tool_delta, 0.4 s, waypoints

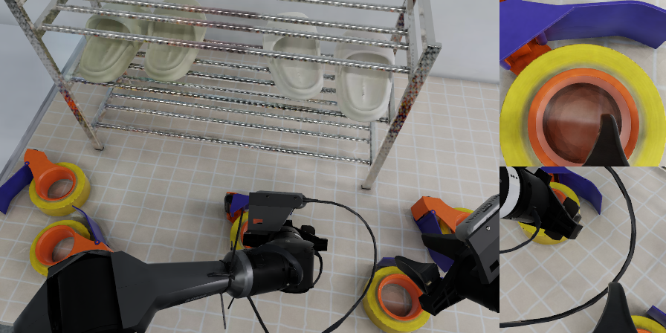R 242 535 200, -45 66 60, 80 0 60, 51. L 62 691 296, 2 84 55, 100 2 -7, 56. Camera 768, 0 84 55, 100 0 0

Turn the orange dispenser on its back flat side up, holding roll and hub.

R500500500500500500499 L497494503503499501499
